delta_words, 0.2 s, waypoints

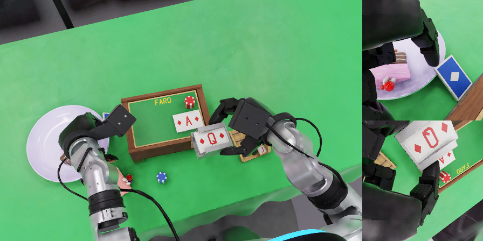R 77 604 228, -67 71 -21, -29 1 96, 53, tips 12 48 133, 11 111 128, -32 41 64. L -178 722 262, 35 94 6, 45 -11 -89, 85, tips -4 -34 123, -3 -135 133, -39 -44 57. Camera 771, 0 92 40, 100 0 0

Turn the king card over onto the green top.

R right 0 tipaway 0 close 17t500500500i500500500 L left 4 up 15 tipleft 1 open 10t500501500
